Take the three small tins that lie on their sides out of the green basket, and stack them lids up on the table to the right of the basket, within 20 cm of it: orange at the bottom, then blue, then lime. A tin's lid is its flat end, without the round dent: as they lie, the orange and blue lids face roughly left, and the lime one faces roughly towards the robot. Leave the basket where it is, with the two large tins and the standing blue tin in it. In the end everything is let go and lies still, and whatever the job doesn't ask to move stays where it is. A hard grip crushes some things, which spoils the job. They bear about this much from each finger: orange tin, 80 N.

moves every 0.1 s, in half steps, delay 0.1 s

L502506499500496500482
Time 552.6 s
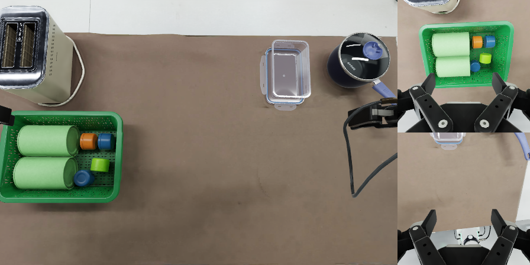C581 R588618271510599502599490495087e601583158 L401629275501600500600499496087e401584158

L503512498501490497482
L509528496501478494483
L513540494502468492500
L521554491504458488500
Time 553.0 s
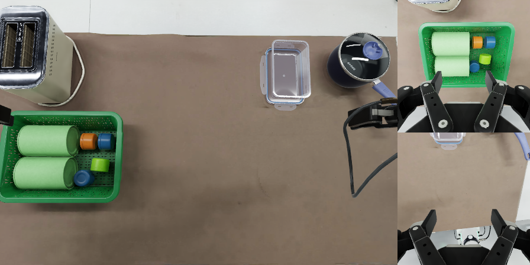C581 R588618271510599502599490495087e601583158 L401631275501600499600499501070e401584158

L523560485505450485500
L525562479506446484500
L523562473506444484500
L524560470506444484500
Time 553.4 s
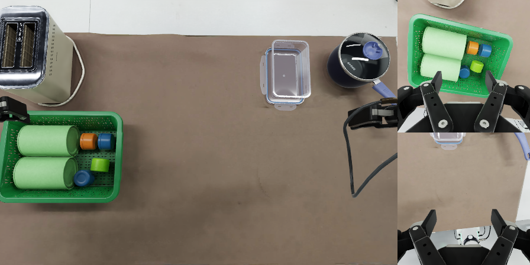C581 R588618271510599502599490495087e601583158 L404640276506600501597494525070e401583156

L524560470506444484500
L524560470508444483500
L524560470508444483500
L524560470506444484500
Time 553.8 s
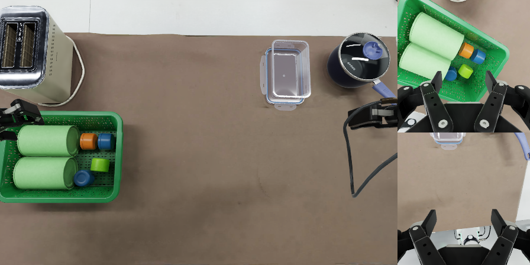C581 R588618271510599502599490495087e601583158 L407650274511599505586488550070e401582150

L524560470506444484500
L526560474506444484500
L524560475506444484500
L524558475506442484500
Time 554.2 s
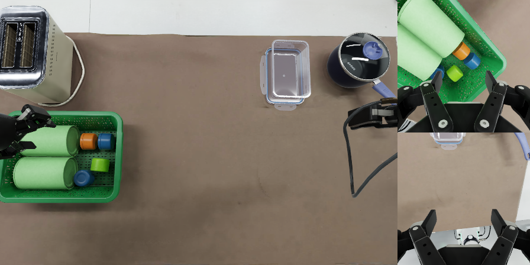C581 R588618271510599502599490495087e601583158 L410660272515598511567482571070e401582145

L524558475506442484500
L523556473507442486500
L521556474507444486500
L521554474507446486500
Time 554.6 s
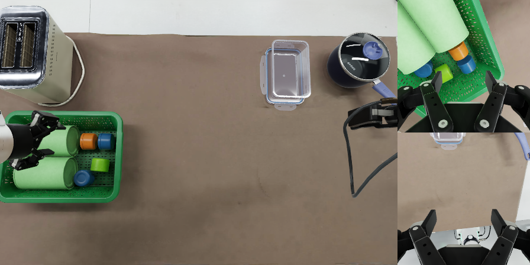C581 R588618271510599502599490495087e601583158 L413669271517597517546477586070e402581142

L518548476506450487500
L515536479505458490500
L510528482505468490500
L507520488505474492500
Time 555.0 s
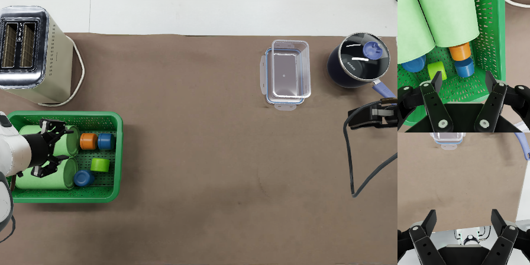C581 R588618271510599502599490495087e601583158 L416679269517596523521474594070e403581140

L503514491505480492500
L505512492506482494500
L505510492504484495500
L506512494504484495500
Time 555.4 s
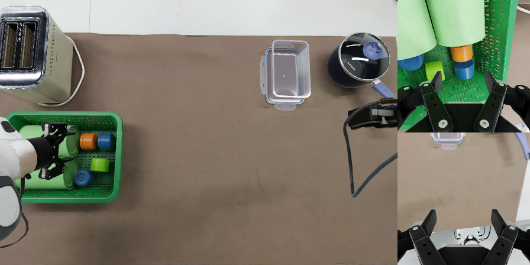C581 R588618271510599502599490495087e601583158 L416683269517595525512472595070e403581140

L506512494504484495500
L504508495504486495500
L504504495504490495500
L502500496502494496500
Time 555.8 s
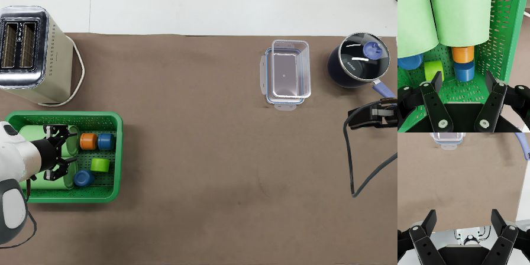C581 R588618271510599502599490495087e601583158 L417685268517595527507472596070e403581140

L503498498502494496500
L503496498502496496500
L503496498503496498500
L501496497
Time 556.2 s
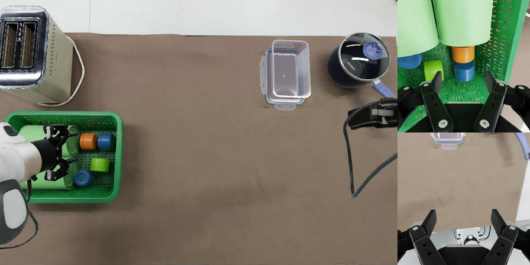C581 R588618271510599502599490495087e601583158 L417685268518595527505472596070e404581140

L499496496
L501496494
L499496496
L501496497
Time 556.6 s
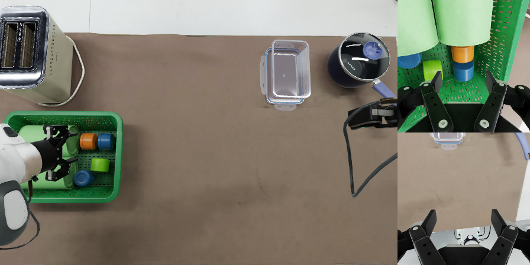C581 R588618271510599502599490495087e601583158 L417685268518594528504471596070e404581140

hold
hold
hold
hold
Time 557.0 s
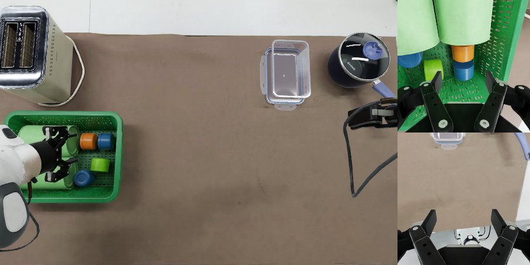C581 R588618271510599502599490495087e601583158 L417685268517594529504470595070e404581139

hold
L501510504498498497500
L503520508497494495500
L503546515497492492500
L504570524497490492500
L502590532496492493500
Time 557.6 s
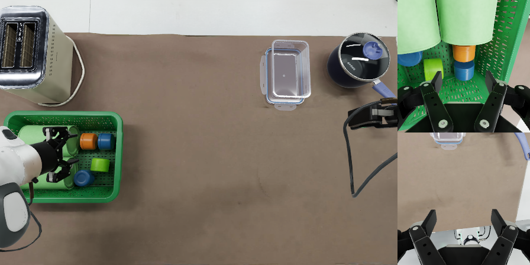C581 R588618271510599502599490495087e601583158 L417687268519594529500470596070e404581140

L504596536497496495500
L506578534
L506568532
L510554530
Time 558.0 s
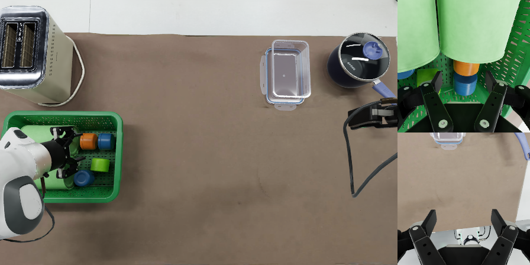C581 R588618271510599502599490495087e601583158 L416698270520594529494472596070e403582148

L510544530500506500500
L510530527500506500500
L512528526499508498500
L512526526501508497500
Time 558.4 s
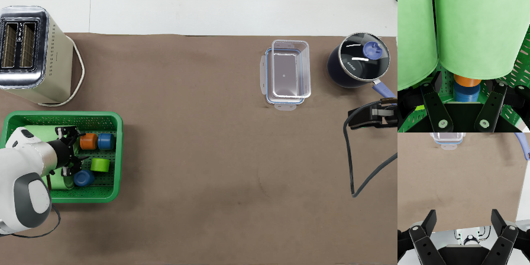C581 R588618271510599502599490495087e601583158 L416704271519594528494472596070e403583153

L511526528502508499500
L511528528500506500500
L512526526500506500500
L512526526500506500500
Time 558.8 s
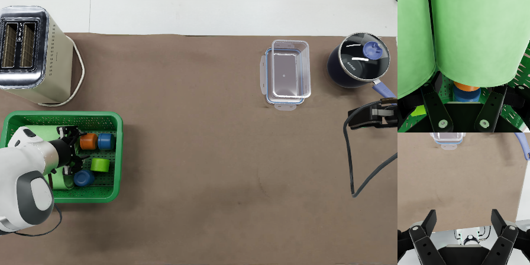C581 R588618271510599502599490495087e601583158 L416706272520594529494472596070e403583156

L512526526500506500500
L512522526500506500500
L511518524502506499500
L512514523502508499500
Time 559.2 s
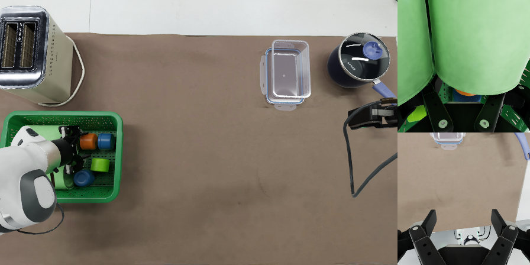C581 R588618271510599502599490495087e601583158 L416708273519594528494472596070e403584158

L511512521500508500500
L511510521500508500500
L511510521500506500500
L509510518
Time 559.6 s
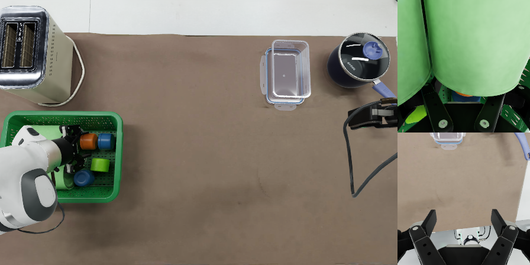C581 R588618271510599502599490495087e601583158 L416709273520594529494472596070e403584158

L506510513
L500506507
L497502502
L496498498
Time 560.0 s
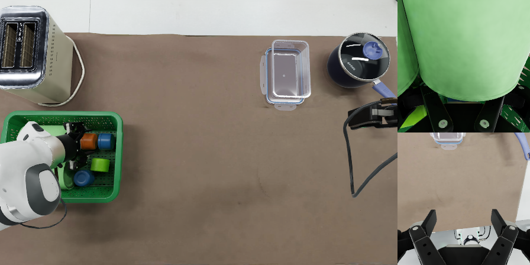C581 R588618271510599502599490495087e601583158 L418710276521594528496472596070e403585162

L498494497
L499494496
L499494496
L499494496
L499494496
L499494496
L499496496
L499496496
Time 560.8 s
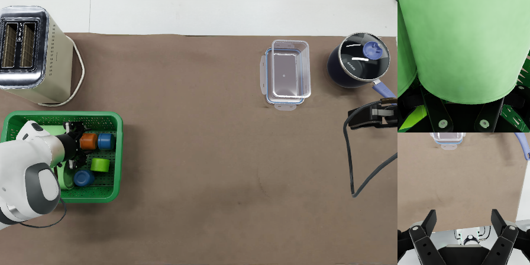C581 R588618271510599502599490495087e601583158 L417710276520594528496472596070e403585162

L500498493
L500500493
L500502493
L500502493
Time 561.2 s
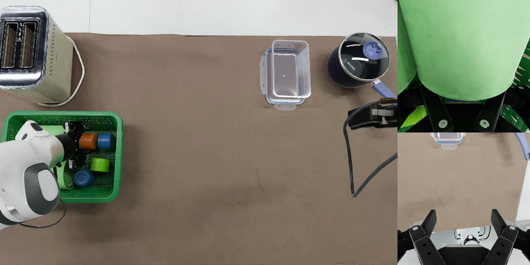C581 R588618271510599502599490495087e601583158 L417710276520594529496472596070e403585162

L499502496
hold
hold
hold
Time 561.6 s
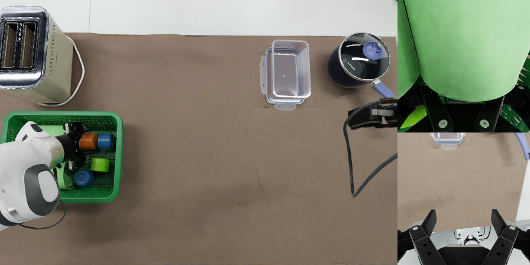C581 R588618271510599502599490495087e601583158 L417710275520594528496472596070e403585161

L500500500499500498460
L500500500499500498460
L500500500499500498460
L500500500500500500460
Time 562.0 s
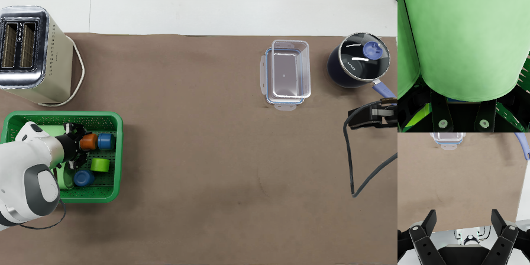C581 R588618271510599502599490495087e601583158 L417710275520594528496472596052e403585161

L500502500500502500460
L500502500500502500460
hold
hold
hold
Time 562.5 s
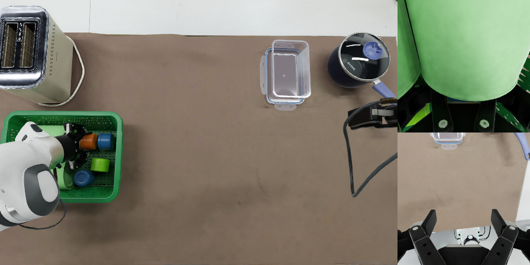C581 R588618271510599502599490495087e601583158 L417710275521594528496472596051e403585161

hold
L501490497
L501480494
L500450486
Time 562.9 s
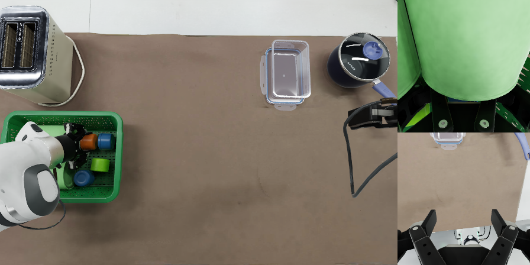C581 R588618271510599502599490495087e601583158 L418710275521594528497472596051e403585160

L500422478
L500396471502500506490
L500380467502500513490
L505382468505502526490
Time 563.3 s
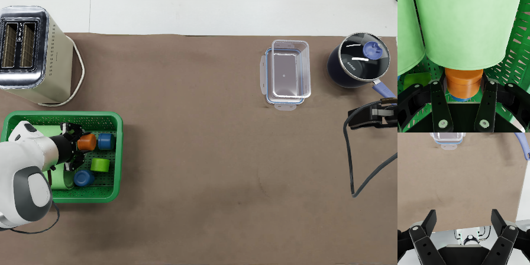C581 R588618271510599502599490495087e601583158 L419703274522593528498472596051e403583155

L511390474507502536490
L526408481509504547490
L534424490509506551490
L545442499510506553490
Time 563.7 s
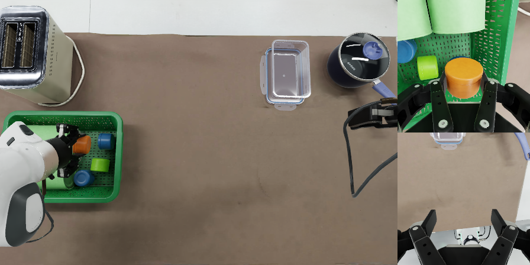C581 R588618271510599502599490495087e601583158 L423684270507595530508469595051e405581140

L554454510512508554490
L563468516513508553490
L571478521513508553490
L578482525513508553490
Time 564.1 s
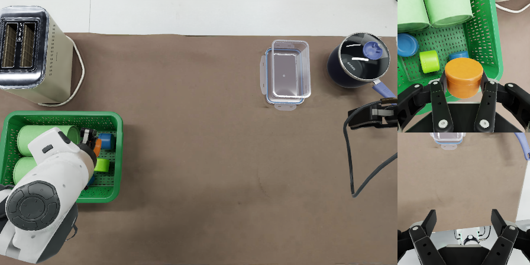C581 R588618271510599502599490495087e601583158 L433677267483592535523469592051e410582136

L585486531514508551490
L590490539513508549490
L592492543513510546490
L587508546513510546490
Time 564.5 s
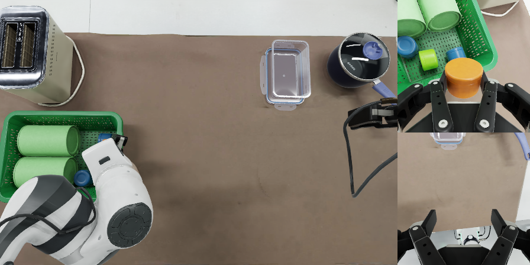C581 R588618271510599502599490495087e601583158 L444675265462583541536473589051e413582140

L584522545514510543490
L576548544514510543490
L568570542514510543490
L561586542516512542490
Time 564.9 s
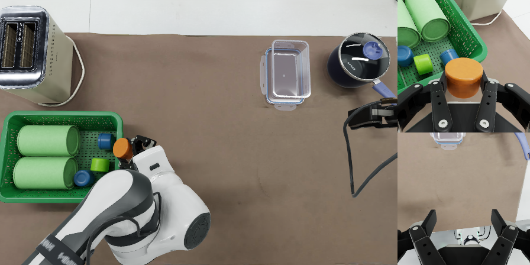C581 R588618271510599502599490495087e601583158 L455677266442565549550482584051e415585157

L557596539516512542490
L554600539516512542490
L551594538516512540490
L546568537515508526490
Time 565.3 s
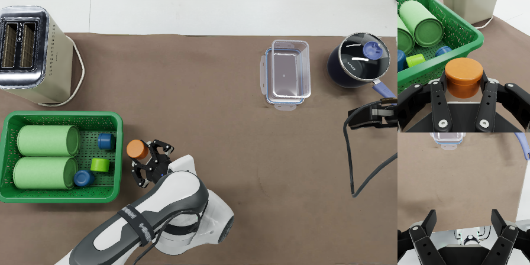C581 R588618271510599502599490495087e601583158 L460690267431546556560494580051e420594176

L540558536515506519490
L534544538514506515490
L528536536516506513490
L526528533514506507490
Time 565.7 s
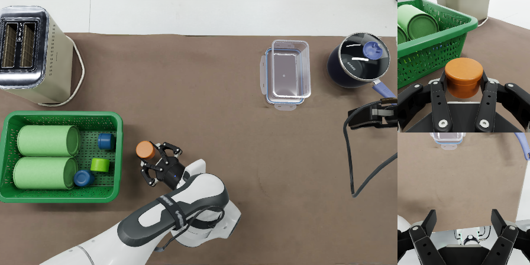C581 R588618271510599502599490495087e601583158 L463700268427535559563501578051e428604186

L526528529514504503490
L526526529513504501490
L523524528513504498490
L521524529513504498490
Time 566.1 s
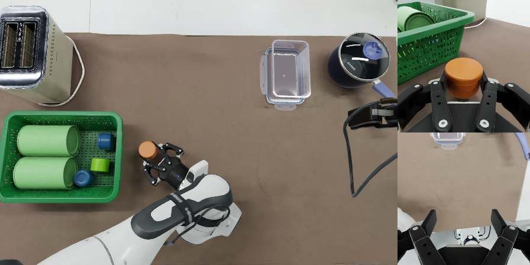C581 R588618271510599502599490495087e601583158 L464704268426531560564504577051e431608189

L521524529513504498490
L520518527512502497490
L522518526514502496490
L522518526513502494490
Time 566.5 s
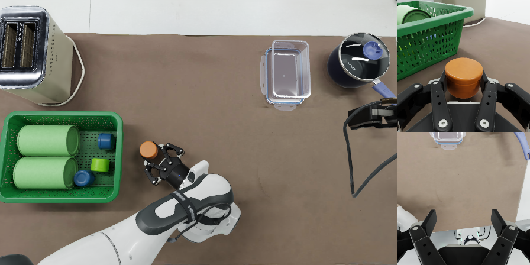C581 R588618271510599502599490495087e601583158 L464707268426529560564505577051e432610190

L522516526513504494490
L520512527513504494490
L520508527514504496490
L520506527513504494490
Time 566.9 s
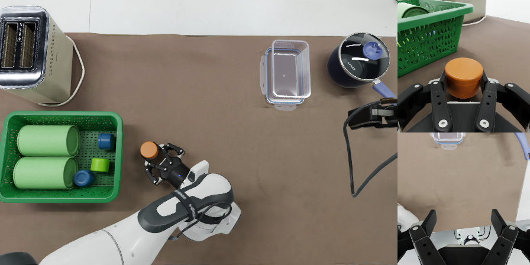C581 R588618271510599502599490495087e601583158 L464708269426529560564505577051e432611191

L519506526513504494490
L518508520509502496490
L511508514506500498490
L507504507
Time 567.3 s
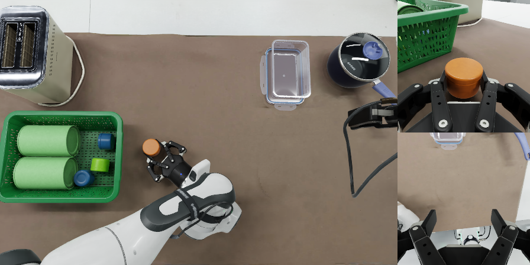C581 R588618271510599502599490495087e601583158 L466709271427528562565500576051e433612192

hold
hold
L497494499
L497494499
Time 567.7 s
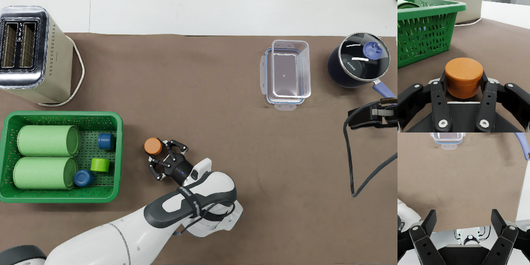C581 R588618271510599502599490495087e601583158 L467710272427527562565499576051e434614193

L496496498
L496496498
L498496497
L498496497
L498496497
L498496497
L498498497
L498502497
L498504497
L498508497
L498508497
L499508498
L497508499499502498520
L497508499499502498520
L497508499499502498520
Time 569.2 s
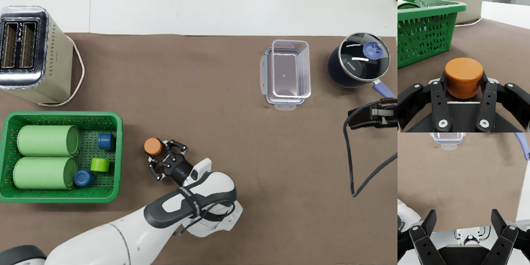C581 R588618271510599502599490495087e601583158 L467710272427527562565499576051e434614193

L497506499499502498514
L498506501
L499504503
hold
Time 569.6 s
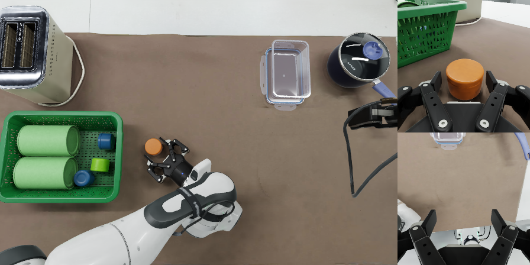C581 R588618271510599502599490495087e601583158 L467711272427527563565500576071e434614193

hold
hold
hold
hold
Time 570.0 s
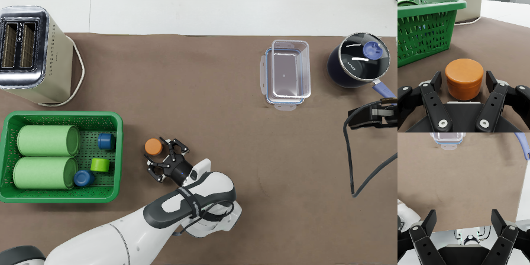C581 R588618271510599502599490495087e601583158 L467711272427528563565499576071e434613192

L500490500
L500480500
L497454499499498498500
L496432498497498495500
L491418497493494485500
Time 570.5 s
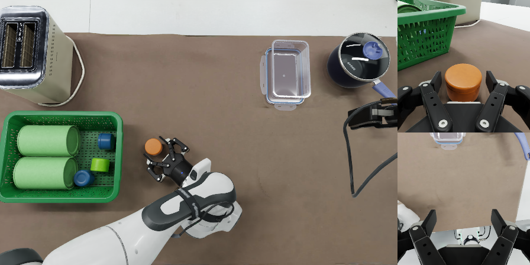C581 R588618271510599502599490495087e601583158 L467707273428527563565498576071e433611191

L485414491488490477500
L474418489481488467489
L468426487478486459489
L465434487478484455489
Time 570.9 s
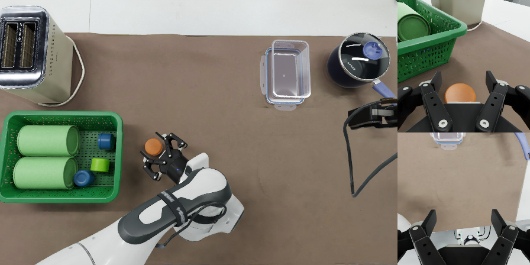C581 R588618271510599502599490495087e601583158 L466696274430538560562491578065e427603185

L464438485478484455500
L467442483478484452500
L470446484478486452500
L467452483478486452500
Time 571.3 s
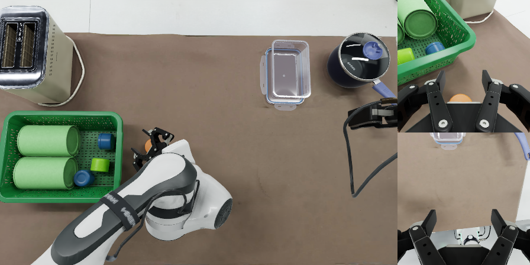C581 R588618271510599502599490495087e601583158 L460686274438560550552484584060e417592174

L464456485479486454500
L457468485481486453500
L451478487481486453500
L446486487483486452500
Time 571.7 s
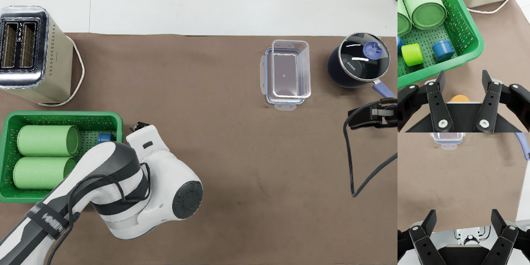C581 R588618271510599502599490495087e601583158 L454680273452578539540480590060e412586162

L443488489483486452500
L444490491483488452500
L447488492482488450500
L454494492483488449500
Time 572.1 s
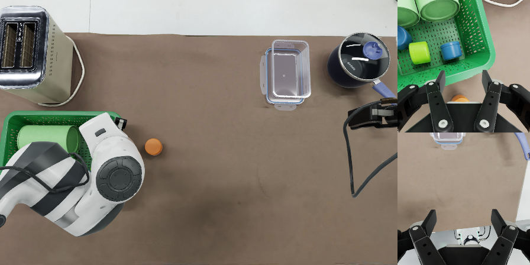C581 R588618271510599502599490495087e601583158 L445679273468590530528479594060e411583153

L460500493483488449500
L467508493486490452500
L478512495488492455500
L490512495489494462500
